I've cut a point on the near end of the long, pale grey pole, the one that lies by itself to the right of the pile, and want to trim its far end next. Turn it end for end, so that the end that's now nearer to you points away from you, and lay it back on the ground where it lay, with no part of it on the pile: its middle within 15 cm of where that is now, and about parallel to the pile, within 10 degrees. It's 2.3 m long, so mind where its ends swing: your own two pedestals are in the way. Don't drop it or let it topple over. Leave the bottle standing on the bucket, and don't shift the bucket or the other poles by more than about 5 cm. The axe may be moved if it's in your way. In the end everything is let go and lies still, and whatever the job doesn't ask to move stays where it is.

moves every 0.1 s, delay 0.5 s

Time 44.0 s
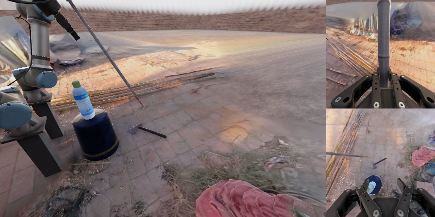C532 R402519428540588526553501415088 L291458632441569542558500582027

L504511498499498499490
L505511497499497499490
L507514496499496498490
L507514496499496498490
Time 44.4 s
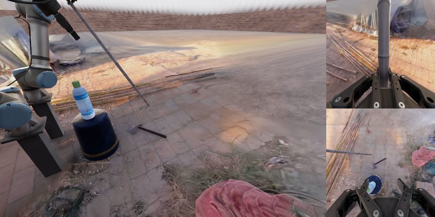C532 R402519428540588526553501415088 L293464630441572537554500584027

L507516497498497498490
L507516496498497498490
L507515496499497498490
L507516496499497498490
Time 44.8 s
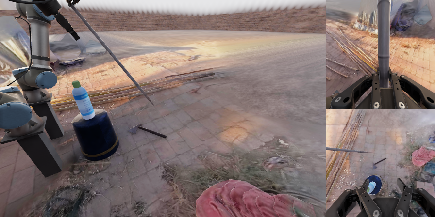C532 R402519428540588526553501415088 L294468629441573534550500586027

L504509497
L505509497499498498490
L505511497499498499490
L507515496499497498490
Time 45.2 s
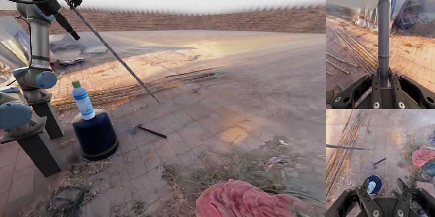C532 R402519428540588526553501415088 L297474628442576530546500589027

L507515496499497498490
L508513496499497498490
L508513496499497498490
L508515496499497498490
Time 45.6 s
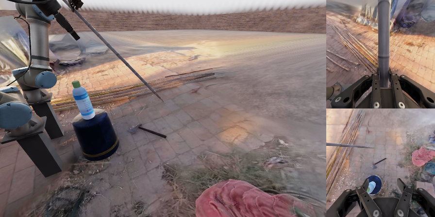C532 R402519428540588526553501415088 L299478627443577528544500590027

L508516496499497498490
L505510497
L505508497499498499490
L506510497499498498490
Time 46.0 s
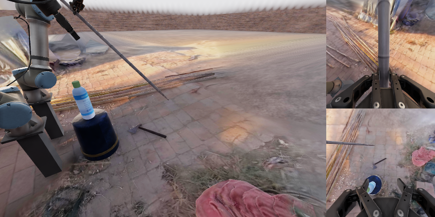C532 R402519428540588526553501415088 L301483626444579525541500591027

L508514496499497498490
L508515497499498498490
L508513496500498498490
L508513496499498498490
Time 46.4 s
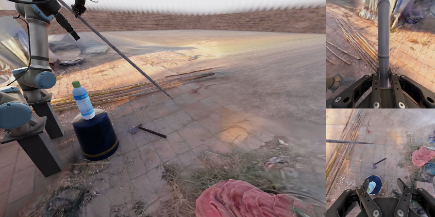C532 R402519428540588526553501415088 L304488625445581522538500593027

L508514496499497498490
L508514496499497498490
L506511498
L506510498
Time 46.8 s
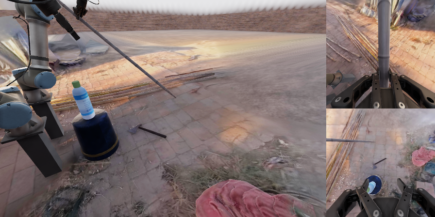C532 R402519428540588526553501415088 L307493624447582520535500594027

L506509497500499499490
L508513496499498498490
L509513496499497498490
L509514496499497498490
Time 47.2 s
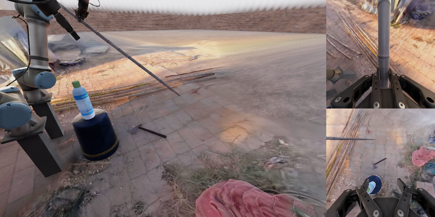C532 R402519428540588526553501415088 L309498623449584517532500595027

L509516496
L508515497499498498490
L509513497
L506509498
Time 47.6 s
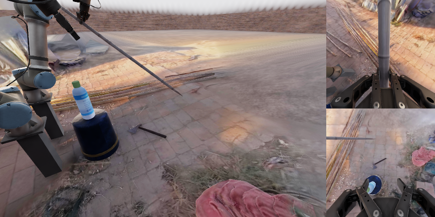C532 R402519428540588526553501415088 L312502622450585516530500595027

L506509497500499499490
L506510497500498498490
L509513496500497498490
L509513496499498498490
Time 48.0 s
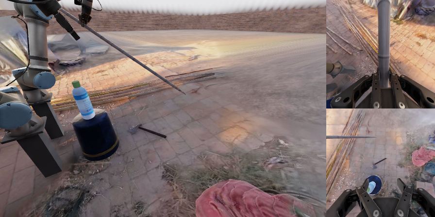C532 R402519428540588526553501415088 L315507620452586513527500596027

L509513496499498498490
L509514497
L509514497500498499490
L509514496500498499490
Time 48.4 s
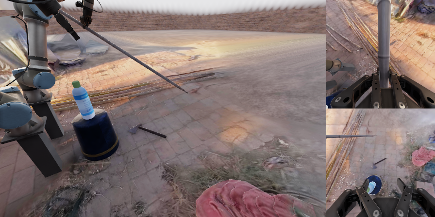C532 R402519428540588526553501415088 L317511620453588512525500597027

L506509497
L506509497499499499490
L507509497499499498490
L510514497499498498490
